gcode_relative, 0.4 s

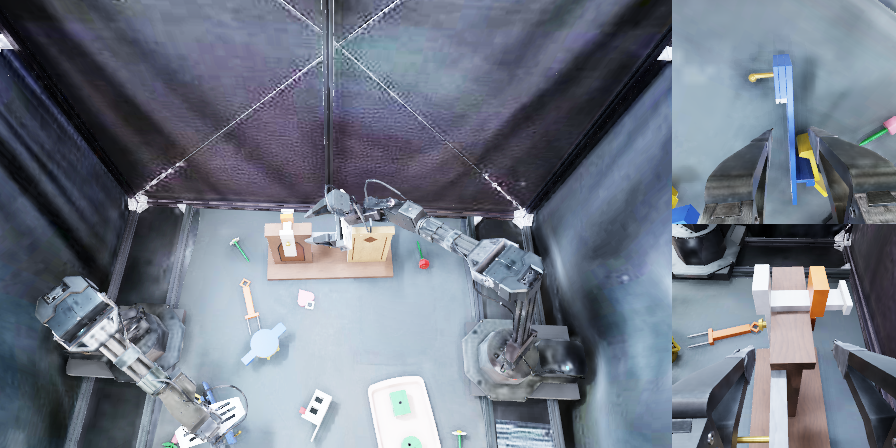R 268 46 212, -8 92 -38, 100 9 0, 60. L -184 235 53, 0 0 -100, -53 85 0, 27. Camera -240 -37 1267, 44 1 -90, 4 -100 1

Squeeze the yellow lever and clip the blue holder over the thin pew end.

T1 G91 G1 X0.0 Y0.0 Z0.0 A0.0 B0.0 C0.0 S60.2
T2 G91 G1 X-1.0 Y-1.6 Z-10.8 A0.0 B0.0 C0.0 S25.8
